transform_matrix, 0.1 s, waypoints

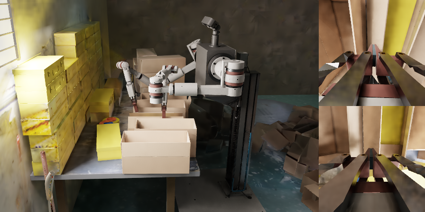R 475 -164 188, -21 7 -98, 11 99 5, 0. L 302 -28 187, 0 0 -100, -11 -99 0, 0. Camera 524 1775 922, -10 -93 -34, -99 11 0
right matrix: -0.972 0.108 -0.210 0.475 0.095 0.993 0.068 -0.164 0.216 0.046 -0.975 0.188; gripper: 0.000
left matrix: 0.994 -0.109 0.002 0.302 -0.109 -0.994 -0.003 -0.028 0.003 0.003 -1.000 0.187; gripper: 0.000

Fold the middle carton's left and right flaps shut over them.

right matrix: -0.971 0.106 -0.216 0.478 0.095 0.994 0.061 -0.139 0.221 0.039 -0.974 0.159
left matrix: 0.994 -0.108 -0.005 0.299 -0.108 -0.994 -0.010 -0.051 -0.004 0.010 -1.000 0.157
